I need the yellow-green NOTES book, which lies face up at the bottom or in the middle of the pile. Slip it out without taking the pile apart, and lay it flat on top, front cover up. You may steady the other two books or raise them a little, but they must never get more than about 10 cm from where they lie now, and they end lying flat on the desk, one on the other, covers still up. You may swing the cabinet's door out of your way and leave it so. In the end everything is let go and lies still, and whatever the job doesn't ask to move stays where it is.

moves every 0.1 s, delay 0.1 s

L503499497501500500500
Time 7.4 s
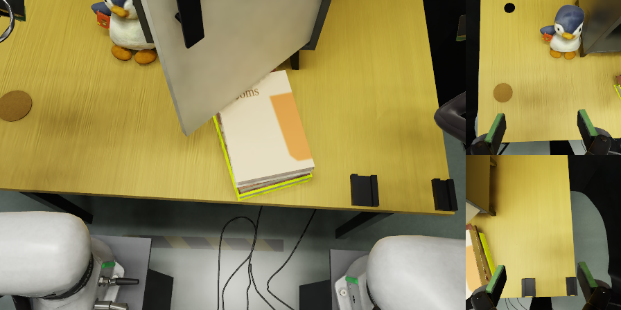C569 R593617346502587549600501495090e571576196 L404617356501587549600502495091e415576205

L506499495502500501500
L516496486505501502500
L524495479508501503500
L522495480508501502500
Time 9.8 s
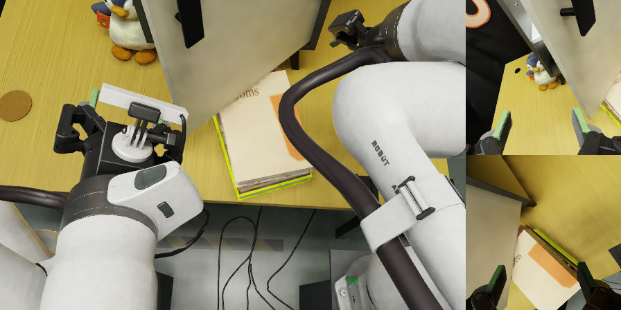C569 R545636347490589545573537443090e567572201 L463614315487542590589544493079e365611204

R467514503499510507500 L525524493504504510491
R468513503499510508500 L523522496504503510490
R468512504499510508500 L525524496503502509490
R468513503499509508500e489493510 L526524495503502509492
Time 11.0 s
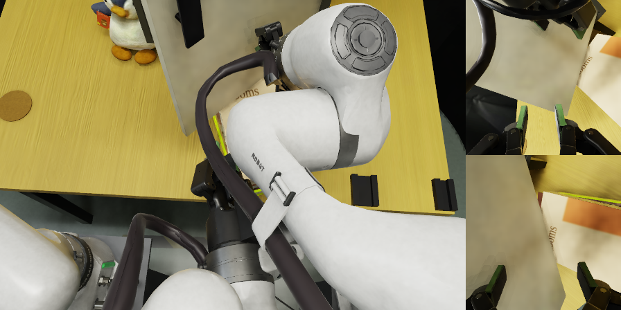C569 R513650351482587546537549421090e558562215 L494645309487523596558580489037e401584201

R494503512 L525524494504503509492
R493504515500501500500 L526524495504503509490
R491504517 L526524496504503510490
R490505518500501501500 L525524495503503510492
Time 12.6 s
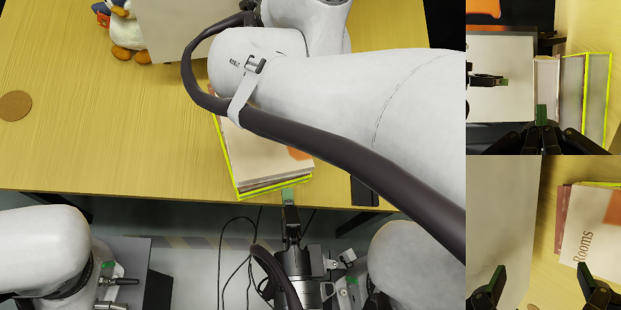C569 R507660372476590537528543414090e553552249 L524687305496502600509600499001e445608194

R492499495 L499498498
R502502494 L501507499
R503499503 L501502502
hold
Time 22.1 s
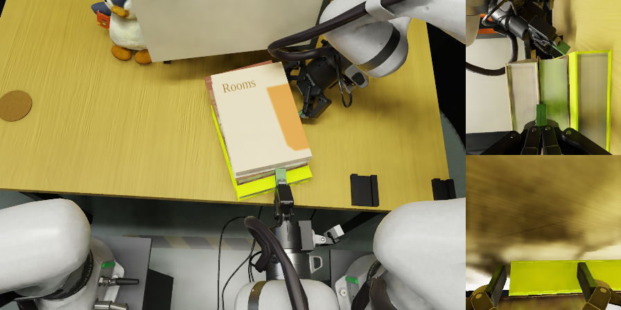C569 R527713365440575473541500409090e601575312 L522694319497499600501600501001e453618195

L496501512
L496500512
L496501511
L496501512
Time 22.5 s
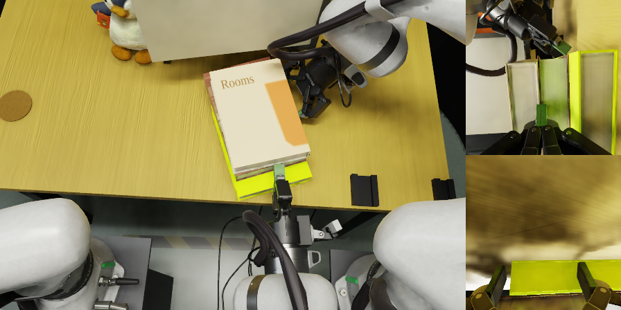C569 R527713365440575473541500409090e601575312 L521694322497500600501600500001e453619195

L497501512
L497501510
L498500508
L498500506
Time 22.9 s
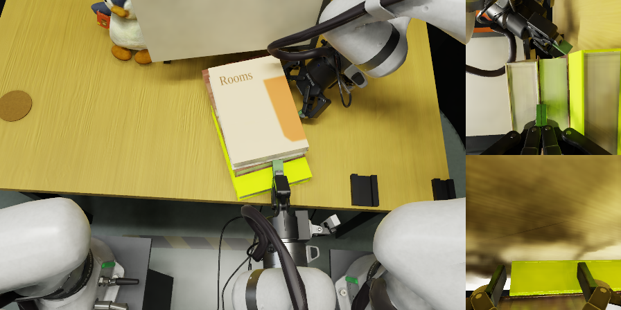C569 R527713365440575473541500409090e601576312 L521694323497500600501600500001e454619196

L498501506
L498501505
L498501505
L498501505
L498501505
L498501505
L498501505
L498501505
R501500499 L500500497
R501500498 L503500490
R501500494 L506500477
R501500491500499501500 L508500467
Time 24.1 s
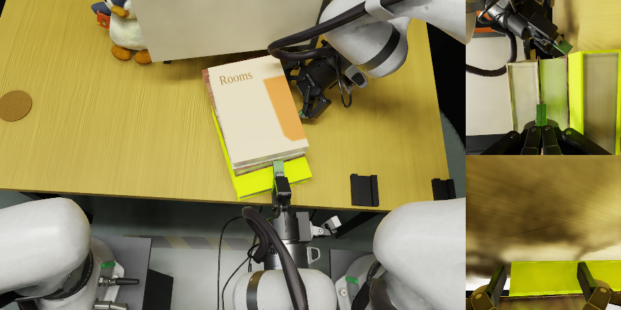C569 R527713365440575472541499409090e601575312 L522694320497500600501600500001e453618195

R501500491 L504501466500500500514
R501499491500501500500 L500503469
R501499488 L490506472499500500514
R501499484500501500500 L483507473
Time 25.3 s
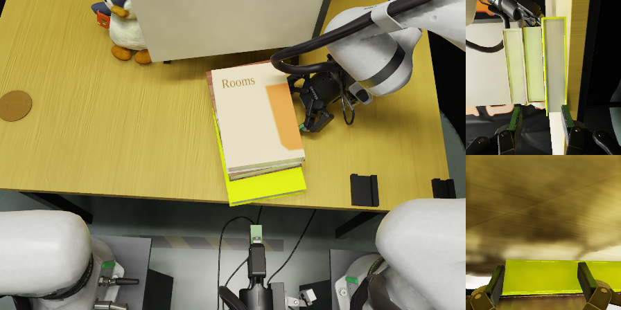C569 R528713357438575477536501407091e602572307 L507704287499501600501600500054e435614189

R499501479 L496516497
R499501479498500500500 L498511498
R498501480 L500505499
R498501481499500500500
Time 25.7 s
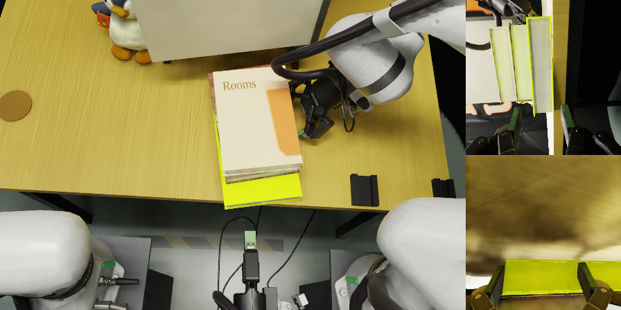C569 R528712353437575479533501406091e603570305 L505708287499500600501600500055e434617188

R498501479499500499500
R498501478499500500500
R497501479499500500500
R497502480
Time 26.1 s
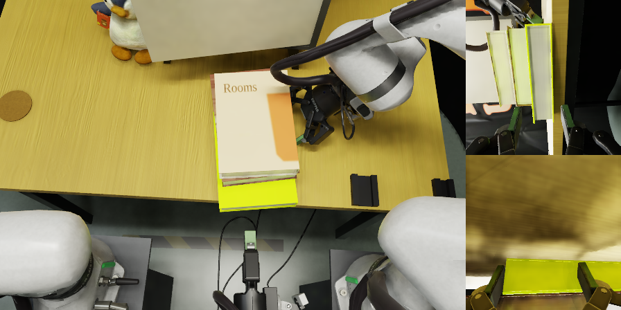C569 R528712350437575481531501405091e603569303 L505708286498500600501600500055e435617188

R497502480499500500500
R497501479498500500500
R497501478498500500500
R497501480
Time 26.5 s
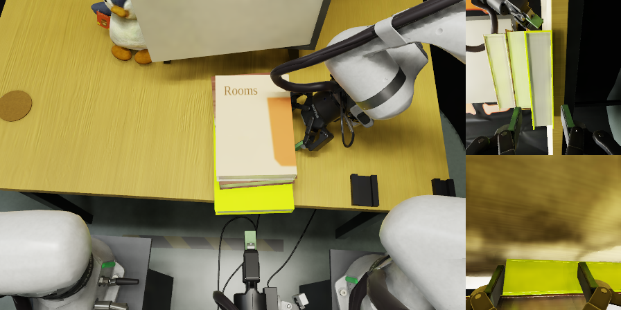C569 R527713346436575482529501404091e604569302 L505708286498501600501600499055e435617188

R497501484
R497501484499500500500
R496500483
R496500482
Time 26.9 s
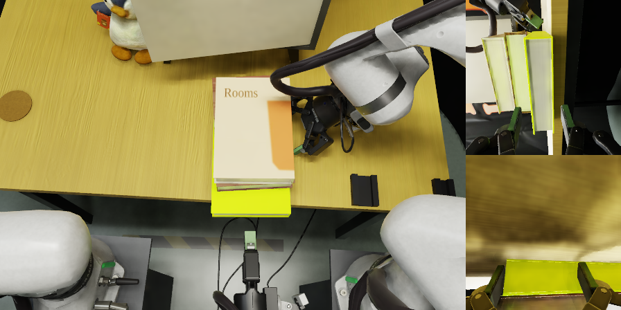C569 R527713344436575483527501404091e605568301 L505708286498501600501600499055e435617188

R496500484499499500500
R496500485
R496500486
R497500487498499501500
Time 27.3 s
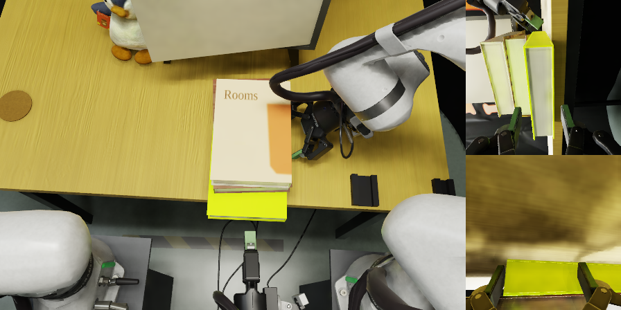C569 R527713341436575484526501403091e605568300 L505708286498501600501600499055e435617188

R497500489
R497500490
R497500490
R497500490
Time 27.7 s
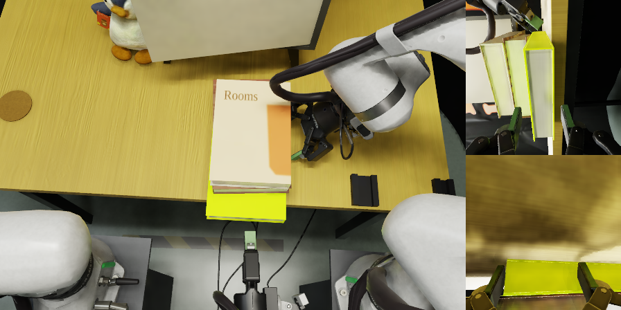C569 R527713341436575484526501403091e605568300 L505708286498501600501600499055e435617188

R497500490
R497500490
R497500490
R497500490
R502499495 L499500503
R508497501 L498500506501502500500
R515491501500498499500 L497500512501504500500
R521486501 L496500517500506500500
R518478495503495496500 L497499519500504500500
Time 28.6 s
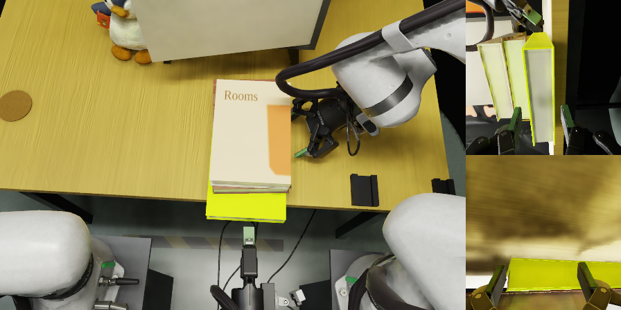C569 R532710342437576483527501404091e602564295 L504709291502500600500600500055e434618188

R515474492506492495500 L500498519
R510470488508490492500 L503499517
R507469485509489491500 L503501518
R506468483509488490500e504487442 L502500517
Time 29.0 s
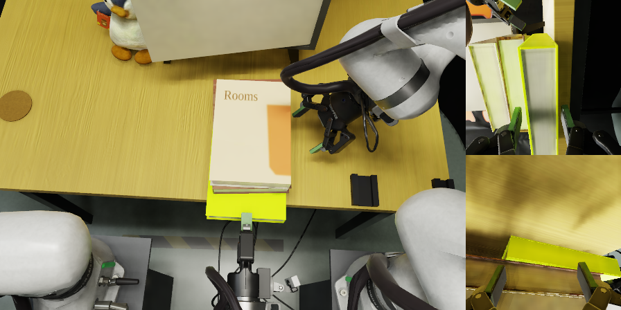C569 R535699339446582483541508409091e593554279 L504708299503499600500600501055e435620188

R508462483512485489500e543498434 L502500516
R511456482515483487500e551502421 L501500512
R511453483518482484500e540504413 L501500508
R506459481519482482500e525506418 L501499503
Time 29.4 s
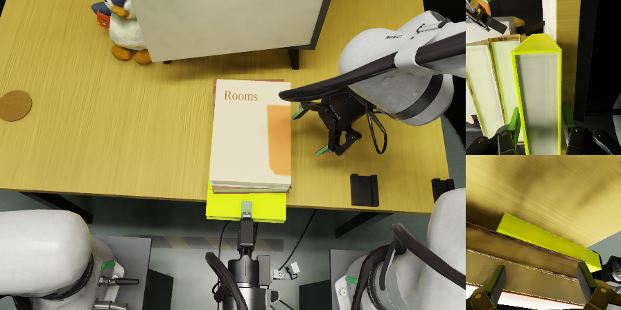C569 R536689335454587484555514418091e598553264 L504708304503499600500600501055e436622188

R502468479518484483500e516509428
R492484475515486485500e510509450 L501500500500501500460
R483497475511488488500 L500500500500501500460
R478501477510488489500 L500500500500501500460
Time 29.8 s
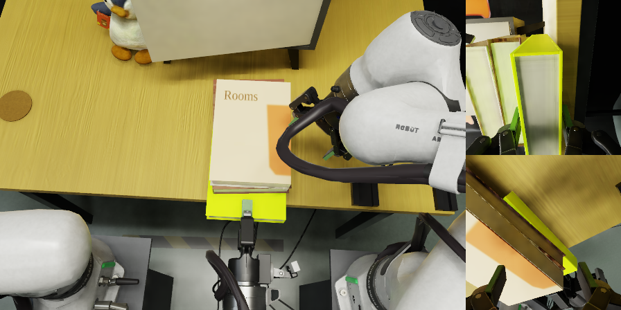C569 R532680325474597497576518437091e606556244 L504708304504499600500600501042e436622188

R478499478511488490500 L500499501500501500460
R480499476511488490500e559526527 L500499501500500500460
R479499476512488491500e572533549 L500499501500500500460
R477499475513486490500e558528555 L500499501500500500460
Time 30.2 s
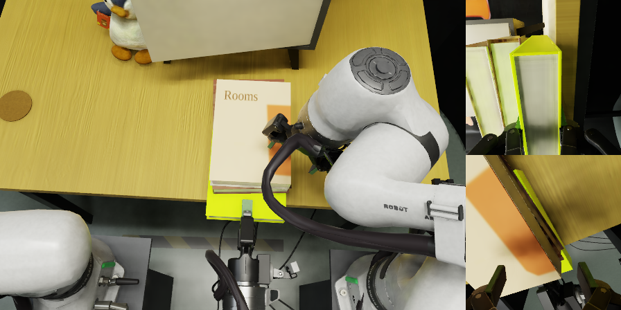C569 R525679317486599507587516454091e613559247 L504709304504500600500600500041e436622188

R473499473515485489500e523511545
R474500475513488489500 L499497498
R481499481511489490500e474483516 L499495495
R479498481511488490500 L499495492
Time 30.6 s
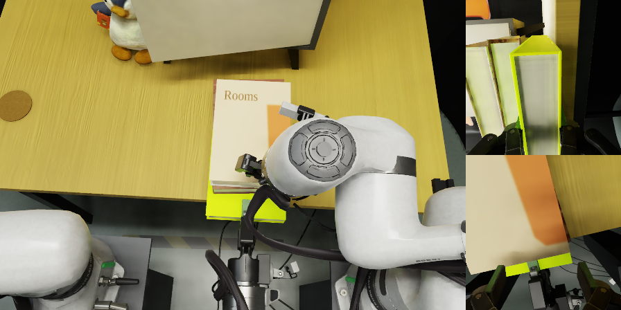C569 R514678306497597525597509477091e619562263 L504708304504500600500600500041e436621188

R478498478511488490500 L499496489
R482504484510491492500e466485523 L500496487
R485510487508493493500e465487523 L500496486
R492521494505495496500 L500496487
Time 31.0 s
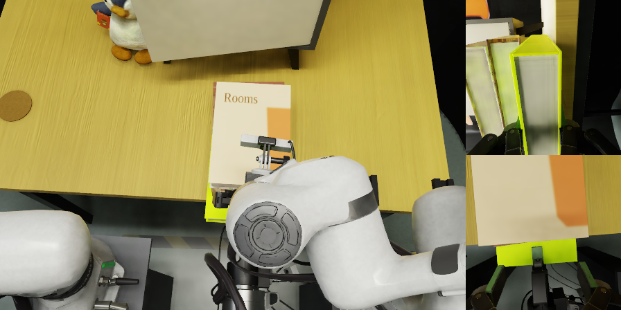C569 R506679298503593538600500493090e605555268 L504708301504501600500600499041e435620188

R495527498503498498500 L500496488
R499532501e462490506 L500496488
R501527502e468494508 L500495489
R500521503 L500495490
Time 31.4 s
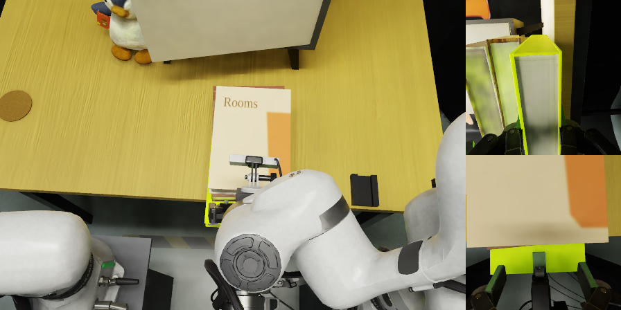C569 R505690297504592540600498495090e591551271 L504708298504501600500600499041e434619188

R500512502 L501495492e492501498
R500511501 L501496492e493501498
R501510502 L501496492
R501513502 L501496492
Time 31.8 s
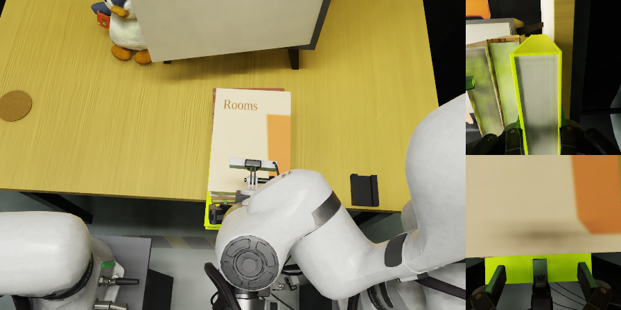C569 R505695298504592540600498495091e583550272 L504708297504501600500600499041e433619188

R500510502 L501496492
R500508502 L501496492
R502507501 L500496492
R502507501 L500496493
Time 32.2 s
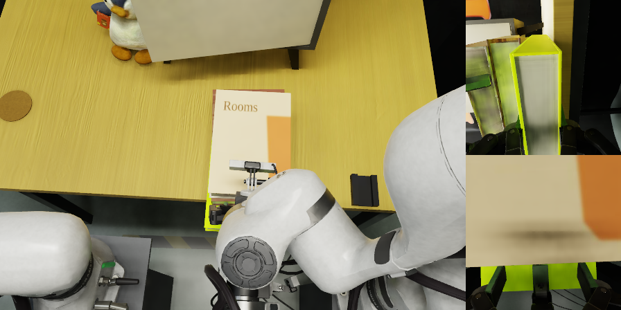C569 R505698298504592540600498495091e577550271 L504708296504500600500600500041e433619187

R501508501 L500496494
R501507502 L501496495
R501505501e495500503 L501496495
L501496495
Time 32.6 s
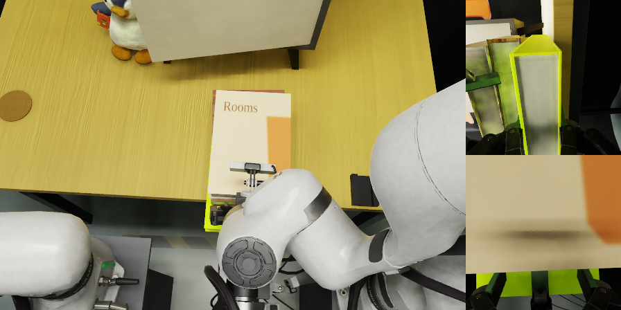C569 R505700299504592540600498495091e574549270 L504708296504500600500600500041e433619187

L501496495
L501496495
L501496495
L501496495
L501496495
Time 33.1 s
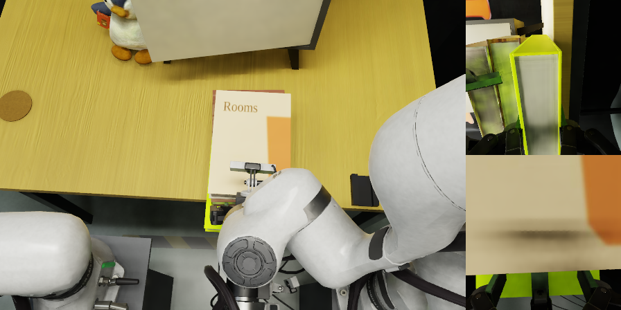C569 R505701299503591540600498495091e574550271 L504708296504500600500600500041e433619187

L501496495
L501496495
R501500505 L501496495
R501500510 L501496495
R501500515 L501496495
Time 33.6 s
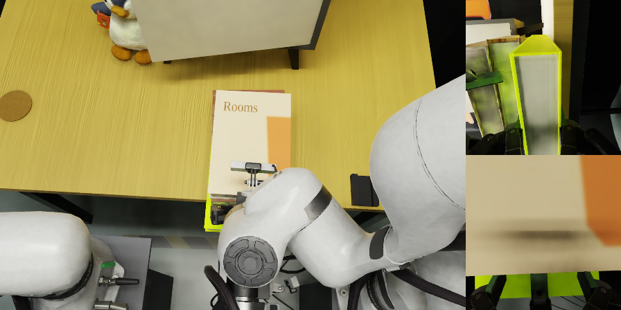C569 R505701299503592540600499495091e574550271 L504708296504500600500600500041e433619187

R502500519 L501496495
R502500520 L501496495
R502500518 L501496495
R502500518 L501496495
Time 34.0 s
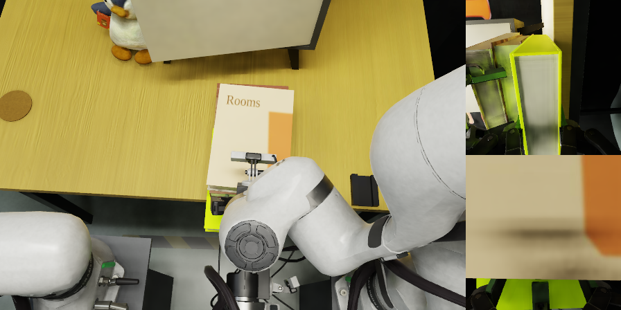C569 R505700305503592540600499495091e573550272 L504708296504500600500600500041e433619187

R502500519 L500496495
R501500519 L500497495
R501500519 L500497495
R501500519 L500497495
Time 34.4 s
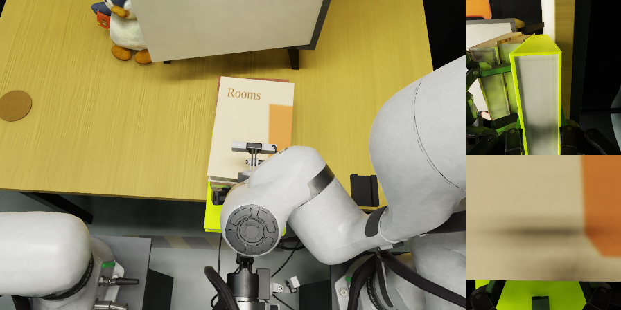C569 R506701309503592540600499495091e572550272 L504708296504500600500600500041e432619187

R501500519 L500498495
R501500517 L500496494
R501500516 L500494492
R501499512 L500495489
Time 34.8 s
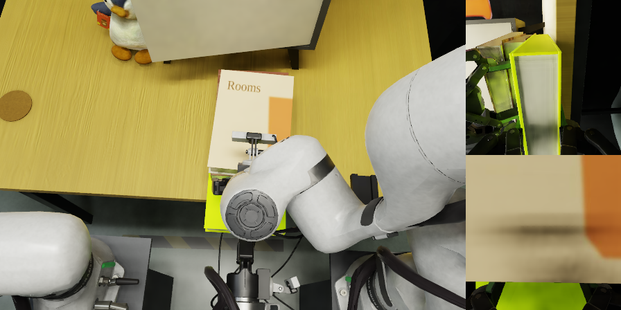C569 R506701314503592540600499495091e571550272 L504707296504500600501600500041e432619187

R501499509 L500497485
R501500505 L500499482
R500500500 L500500500500500500490
hold
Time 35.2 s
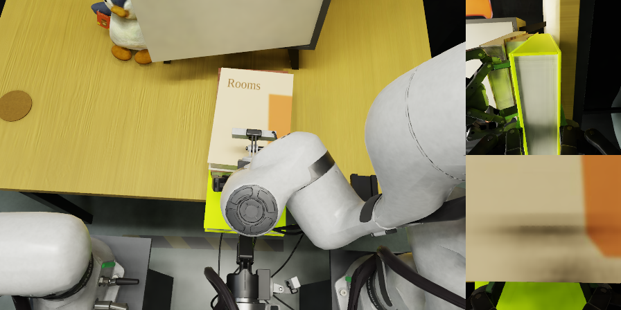C569 R506701314503592540600499495091e571550272 L503706295503500600501600500041e432618187

L500500508
L500500508
L500501507
L500501505
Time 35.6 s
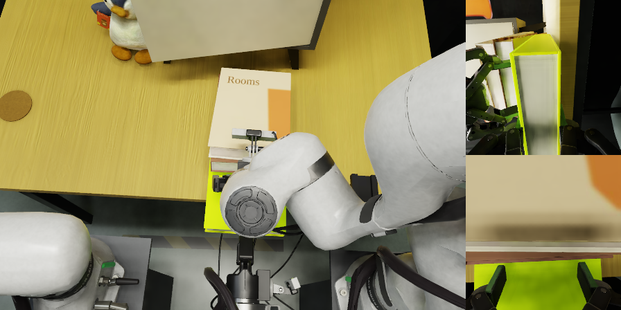C569 R506700315503591540600499495090e571550272 L504706295504500600501600500041e432618187

R500500499 L500501503
L500501501
L499501498
R500500499 L499501495
R500500498 L499501491
L499501488
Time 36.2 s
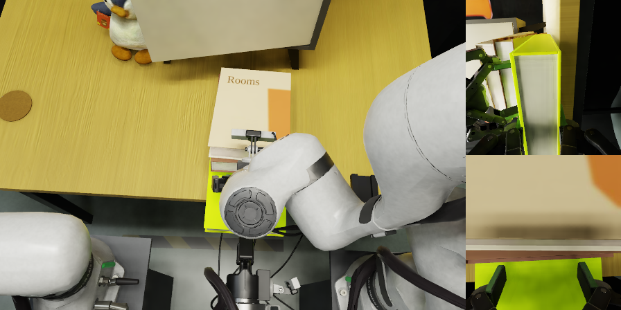C569 R506700314503591540600498495091e571550272 L503706295503500600501600500041e432618187

L499500486
L499500487
L499500487
L500500487
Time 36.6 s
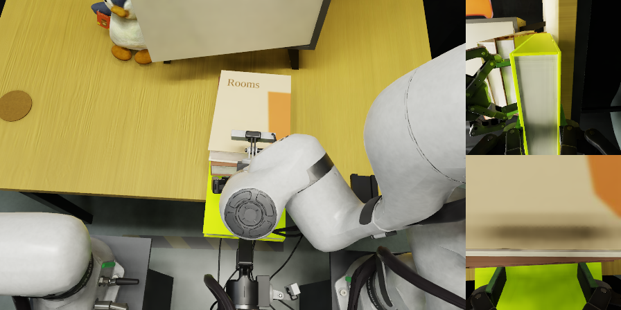C569 R506700314503591540600499495091e571550272 L503706292503500600501600500041e431617187

L500500486
L500501486
L499501486
L500501486
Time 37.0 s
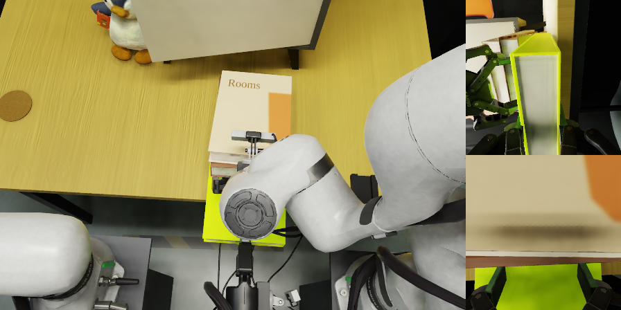C569 R506700314504591540600498495091e571550272 L503706289503500600501600500041e430616187

L500500485
L500500485
L500501486
L500501487
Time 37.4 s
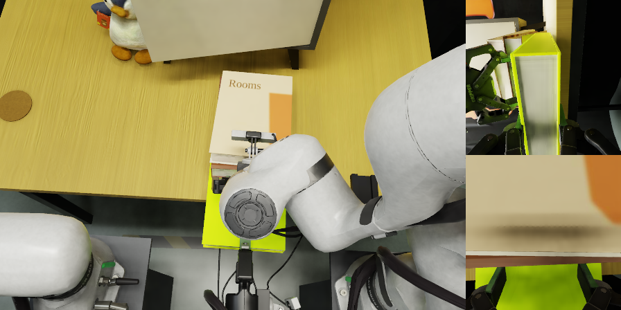C569 R506700314504591540600498495091e571550272 L503706285503500600501600500041e429615187

L500501486
L499501486
L499500486
L500500486
